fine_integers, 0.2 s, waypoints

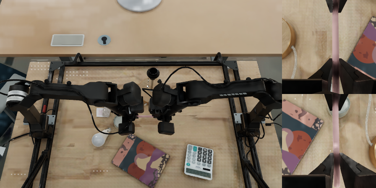R 21 -44 168, 0 47 -88, 100 -1 0, 7. L 22 39 163, 0 -48 -88, -100 1 0, 7. Camera -297 20 1031, 43 0 -90, -1 -100 0
2069,-4406,16771,-19568,-19386,-4896,694,2159,3888,16274,19297,-19565,4931,734

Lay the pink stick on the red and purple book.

2019,-4414,16803,-19560,-19378,-4895,2036,2120,3850,16272,19302,-19610,4920,0
